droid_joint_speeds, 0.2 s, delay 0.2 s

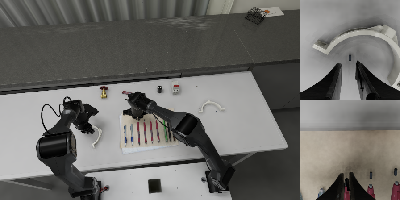R joints 46 131 -109 -2 68 49, 338 60 33, 3 4 -100, -1 -100 -4, 2. L joints 5 99 -58 -3 53 44, 286 330 45, 0 1 -100, -61 -79 -1, 18. Camera -109 9 942, 52 -2 -85, -8 -100 -2

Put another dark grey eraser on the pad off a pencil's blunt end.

[0.00, -0.01, 0.02, 0.00, -0.01, 0.00, 1.00, -0.01, 0.00, -0.01, 0.00, 0.01, -0.01, 0.81]
